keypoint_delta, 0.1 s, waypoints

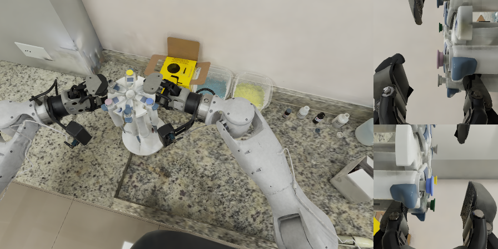R -103 581 365, -94 1 33, -1 -100 0, 71. L -205 578 358, 94 -2 33, 2 100 1, 71. Camera 911, 0 91 41, 100 0 0

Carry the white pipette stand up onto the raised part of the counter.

R405501493501496502502505504 L407501498500500497503509499
